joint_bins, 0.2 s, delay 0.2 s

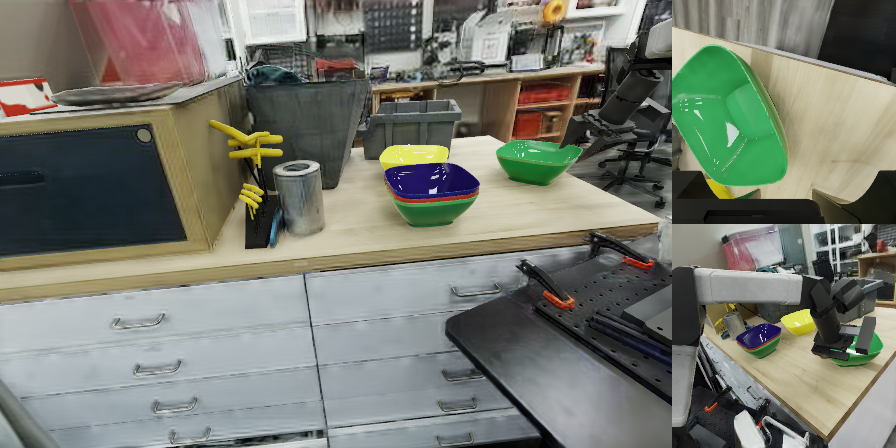R joints -42 122 104 -52 -14 56, 397 -255 117, 41 -3 -91, -90 10 -41, 54. Camera -105 582 387, 82 -32 -47, -40 -91 -8

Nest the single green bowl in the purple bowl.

129 134 123 140 128 129 186
